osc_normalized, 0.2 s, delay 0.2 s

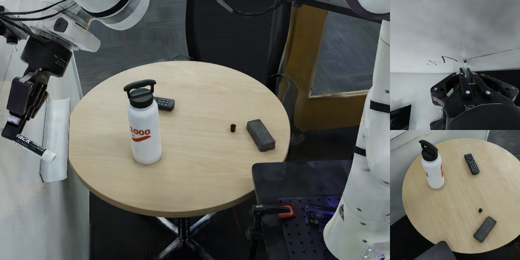R -14 675 511, -65 43 -62, 71 7 -70, 17. Camera -588 398 1010, 74 -4 -67, -6 -100 -1

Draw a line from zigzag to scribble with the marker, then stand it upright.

[0.054, -0.004, -0.004, 0.000, 0.000, 0.000, 1.00]
